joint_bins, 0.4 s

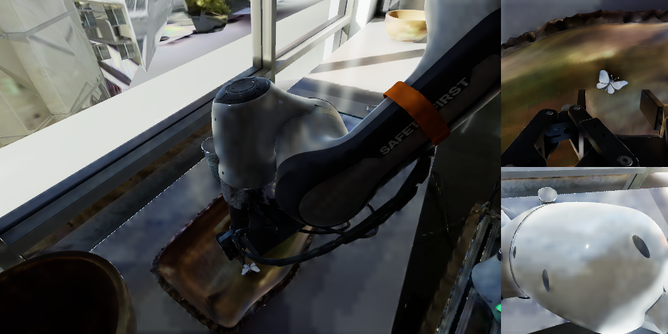R joints 35 12 6 -125 -2 137 51, 421 362 90, -1 1 -100, 17 98 1, 57. Camera 203 568 574, 54 -53 -66, -72 -69 -4

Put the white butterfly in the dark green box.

129 129 128 129 128 128 129 166
